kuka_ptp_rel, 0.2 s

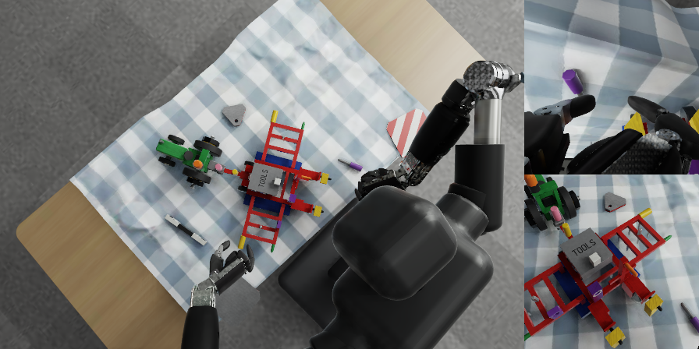R joints -113 -75 137 -141 73 34 15, 158 -142 55, 48 16 -86, -28 96 2, 32, tips 17 23 145, -1 79 140, -2 40 81, -17 39 79, -33 39 78. L joints -76 83 -90 -100 -99 13 53, 274 218 88, 38 -55 -74, -81 -59 3, 45, tips 7 18 147, 22 86 138, 14 40 79, 28 40 75, 44 41 72. Camera 292 112 1104, 7 -7 -99, -70 -72 0

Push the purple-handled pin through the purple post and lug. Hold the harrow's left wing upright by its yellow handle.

R: PTP_REL {A1 0.00, A2 -0.35, A3 1.11, A4 0.16, A5 2.92, A6 0.10, A7 -0.03}
R: GRIP(39.3)
L: PTP_REL {A1 -0.57, A2 -0.33, A3 -0.17, A4 0.06, A5 -1.21, A6 -0.74, A7 0.86}
L: GRIP(42.9)
